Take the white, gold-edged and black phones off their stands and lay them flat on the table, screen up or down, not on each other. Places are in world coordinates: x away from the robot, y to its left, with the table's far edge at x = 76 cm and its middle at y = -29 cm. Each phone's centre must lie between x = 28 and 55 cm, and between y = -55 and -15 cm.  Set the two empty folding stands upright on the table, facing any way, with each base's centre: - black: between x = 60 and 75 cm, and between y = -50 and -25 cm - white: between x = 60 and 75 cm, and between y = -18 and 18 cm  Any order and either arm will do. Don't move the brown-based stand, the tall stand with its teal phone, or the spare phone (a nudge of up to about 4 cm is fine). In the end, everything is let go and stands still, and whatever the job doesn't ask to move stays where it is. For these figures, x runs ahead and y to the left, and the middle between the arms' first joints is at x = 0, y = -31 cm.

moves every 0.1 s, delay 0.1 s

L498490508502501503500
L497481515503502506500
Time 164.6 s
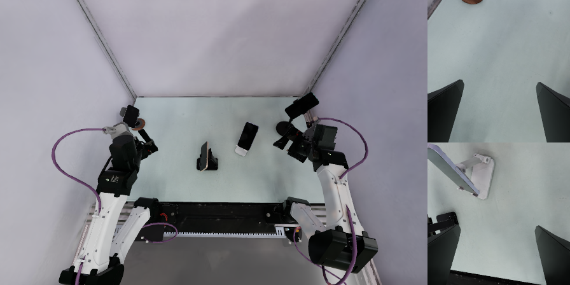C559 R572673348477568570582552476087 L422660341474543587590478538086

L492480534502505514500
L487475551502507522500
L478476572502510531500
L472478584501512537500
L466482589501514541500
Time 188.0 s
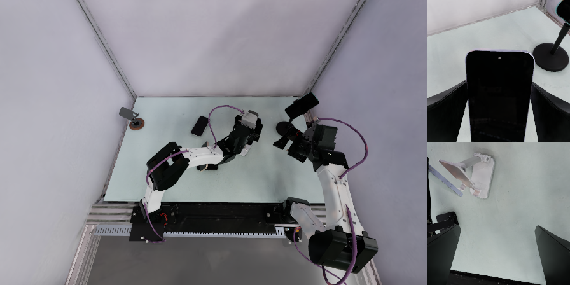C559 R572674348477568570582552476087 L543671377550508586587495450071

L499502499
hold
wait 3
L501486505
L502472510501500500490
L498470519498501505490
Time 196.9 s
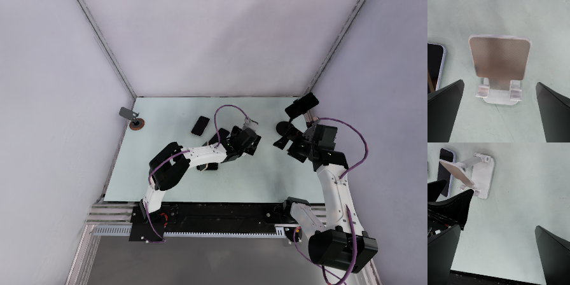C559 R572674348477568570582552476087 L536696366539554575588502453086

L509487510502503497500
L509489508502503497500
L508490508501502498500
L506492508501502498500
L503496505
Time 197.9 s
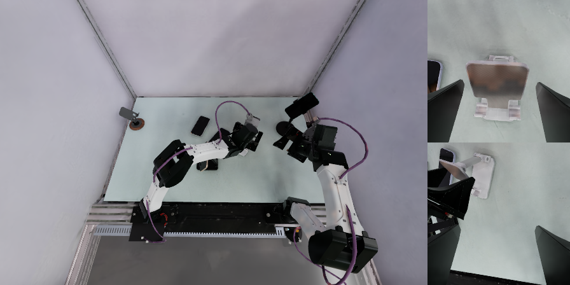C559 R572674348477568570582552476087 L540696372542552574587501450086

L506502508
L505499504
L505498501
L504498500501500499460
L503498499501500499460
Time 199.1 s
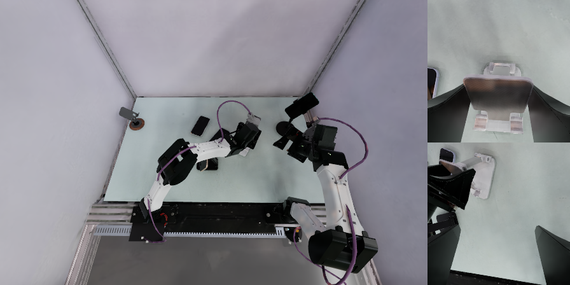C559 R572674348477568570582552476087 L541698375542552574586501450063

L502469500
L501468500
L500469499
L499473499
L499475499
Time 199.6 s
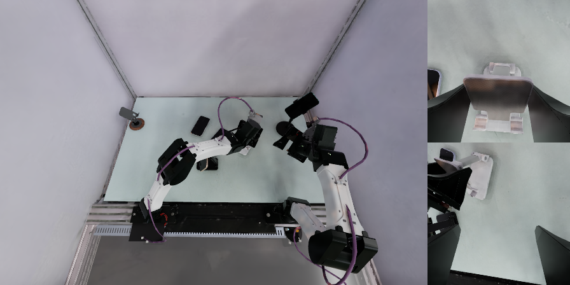C559 R572674348477568570582552476087 L542694375542554573586501449063

L500475499502499497490
L501475500503499496490
L501474500503499496490
L501474500503499496490
L501475500503499496490
L501476500503499496490
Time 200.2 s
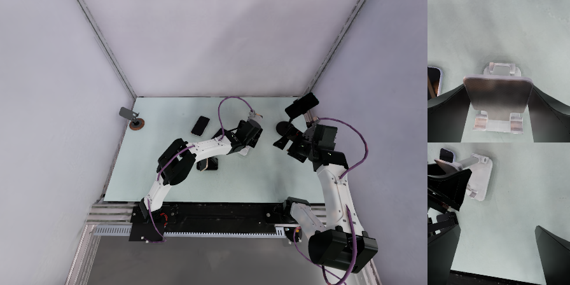C559 R572674348477568570582552476087 L541694375541555572586502449063

L501478500503499496490
L501484500502499497490
L501493500
hold
L499507500
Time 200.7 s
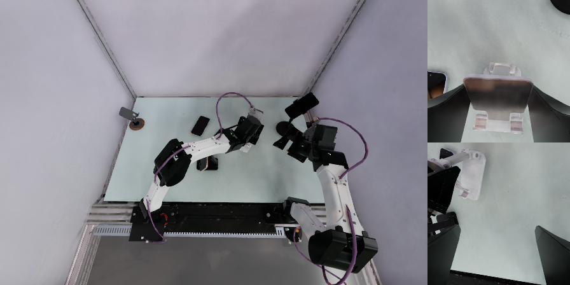C559 R572674348477568570582552476087 L542687375544551574586500449063

L499508500
L499508500
L499507500
L499507500
L500507500
L500507499
L500507499
L498497507500499500490
L497486515501499499490
L484483528501497500490
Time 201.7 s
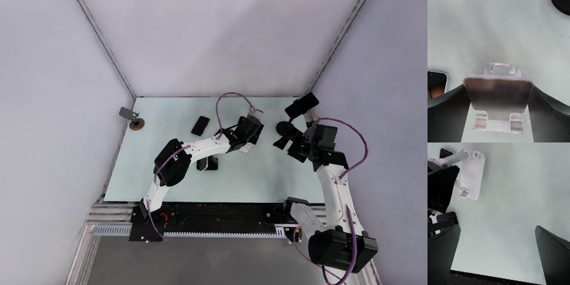C559 R572674348477568570582552476087 L542686375543551575587500450063

L472482541500496501490
L452488555498494503490
L440492562496494505490
L436495562496495506490
L438496559496496505490
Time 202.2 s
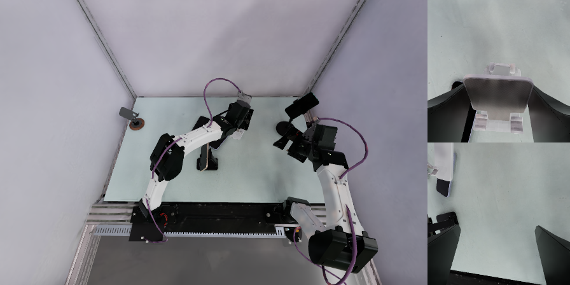C559 R572674348477568570582552476087 L527678393534550579592499461063

L441502556496498505490
L442509553495499505490
L441514552495500504490
L439514552496500503490
L438514552498500502490
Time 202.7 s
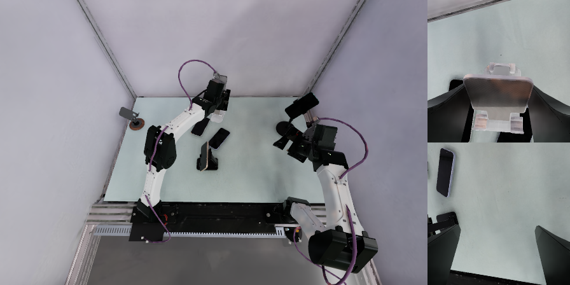C559 R572674348477568570582552476087 L500674416523552582596500472063

L439513553499500501490
L438521549499500502490
L438530546498500502490
L444537538498501502490
L450538535499502501490
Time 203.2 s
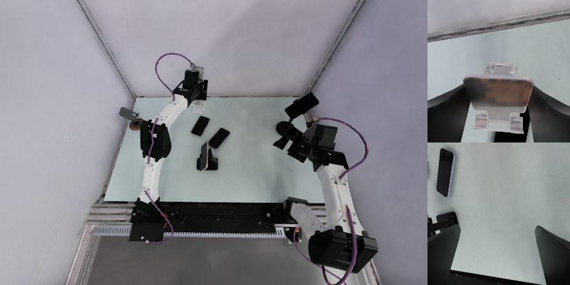C559 R572674348477568570582552476087 L471679436514553584599501483063

L467535527501504500490
L481528523504505499490
L497520517505506499490
L505519511505506499490
L508523506503507499490
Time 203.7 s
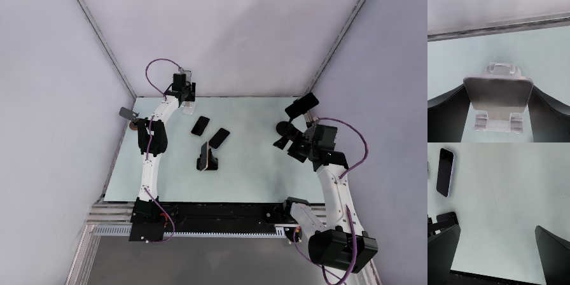C559 R572674348477568570582552476087 L456690444509554583599502487063

L507528503501506500490
L506524502500506500490
L507518503501506500490
L507515503501506500490
L507517502501506500490
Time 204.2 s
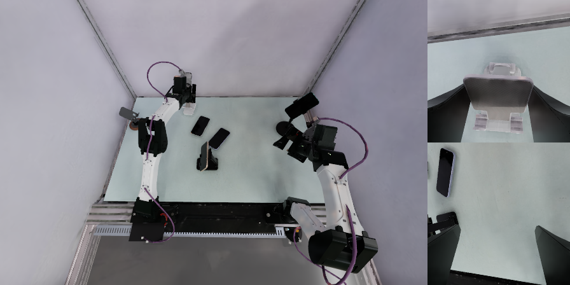C559 R572674348477568570582552476087 L456693444510553584599502487063

L507518501500506500490
L506518501499505500490
L506515501499505500490
L506515501500505500490
L505513501500505500524
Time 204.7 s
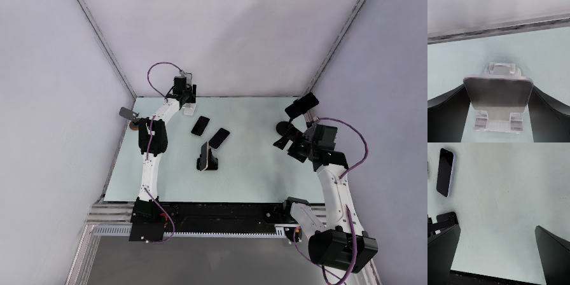C559 R572674348477568570582552476087 L457694445511553584599502485063

L504509500500504500524
L503504500500502500522
L501505498
L500508496497500500500
L498509496496500501500
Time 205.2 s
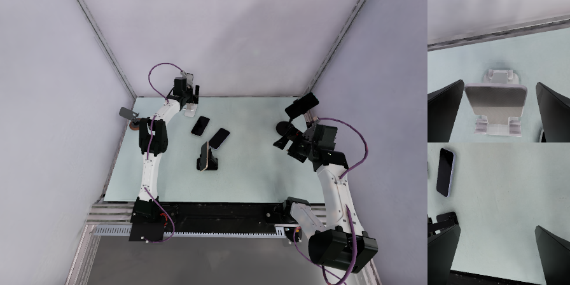C559 R572674348477568570582552476087 L459695446515550585598502481086

L498509496496500501500
L499509496496499501500
L499508496496499500500
L499504497
L498500498
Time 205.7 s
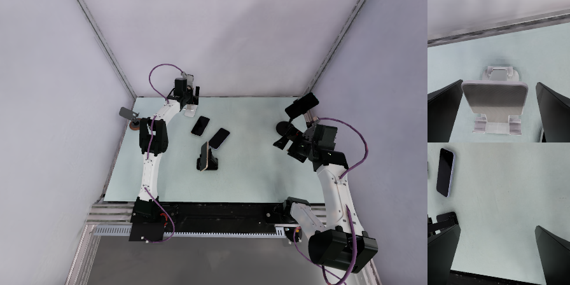C559 R572674348477568570582552476087 L458697445515552584598502481086

L499497500
L500495501
L500494502
L500494502
L500494502
L500494502
L500494502
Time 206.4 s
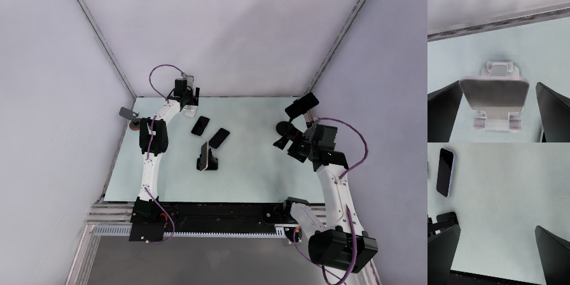C559 R572674348477568570582552476087 L458698444515554583598502481086

L500495502
L500495502
L500497501
L500497501
hold
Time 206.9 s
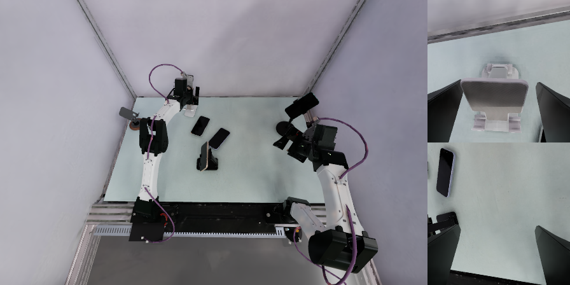C559 R572674348477568570582552476087 L458697444515553583598501481086

hold
L500484498503500500500
L499468495505500499500
L498463488505500499500
L496459481505500499500
L495454472505501499500
L494452468505500498500
L496455460504500492500
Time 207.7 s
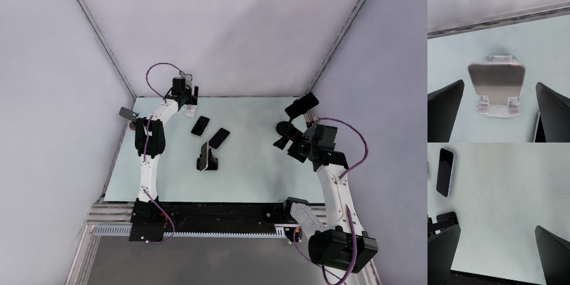C559 R572674348477568570582552476087 L457691439515553583598501482086

L499460453503500487500
L504467440499501477500
L510471431497502469500
L512477423495502462500
L513481418493502458500
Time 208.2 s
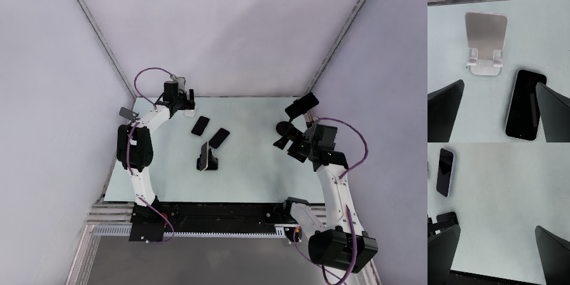C559 R572674348477568570582552476087 L458682417524553581597482483086

L515487415491503458500
L517490415490503458500
L519495414488504460500
L518499413487505461500
L520512421485505465500
